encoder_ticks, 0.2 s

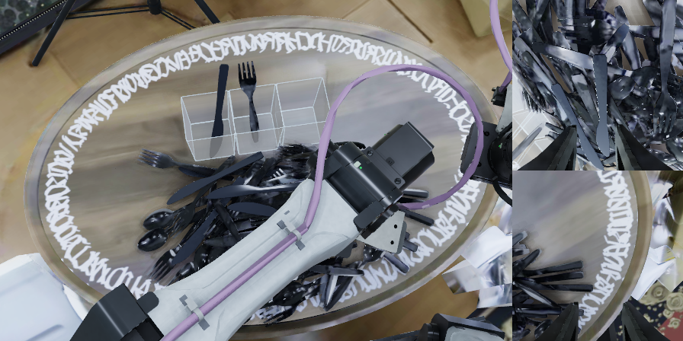R joints -23 73 60 -63 3 5, 231 -337 158, 21 -14 -97, -48 -88 2, 29. L joints -61 114 97 -67 -9 55, 216 -110 124, 18 -1 -98, -88 44 -17, 25. Camera 68 12 805, 32 -7 -95, -21 -98 0
1785,2875,2732,1332,2077,2105,29,1349,3341,3149,1282,1948,2678,25

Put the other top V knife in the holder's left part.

1779,2870,2743,1310,2059,2097,30,1341,3362,3132,1301,1925,2682,26
